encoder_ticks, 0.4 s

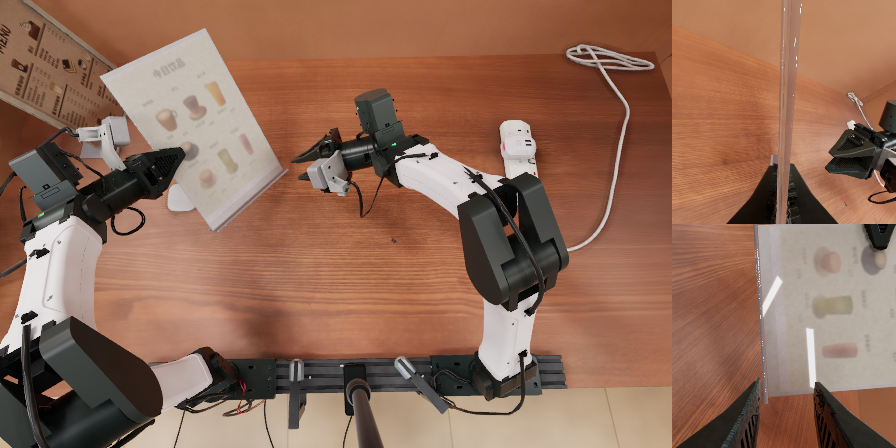R joints 26 123 82 -2 -60 -90, 392 96 127, -4 94 -34, 63 29 72, 33. L joints 30 87 57 -19 60 4, 378 303 208, 72 -58 -37, -28 -74 61, 3. Camera 68 25 777, 30 1 -95, -2 -100 -1
2343,3450,2982,2020,1369,1023,33,2386,3041,2699,1827,2730,2096,3

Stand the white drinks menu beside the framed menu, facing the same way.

2308,3356,2781,2243,1346,1217,32,2501,3001,2668,1852,2748,2199,0
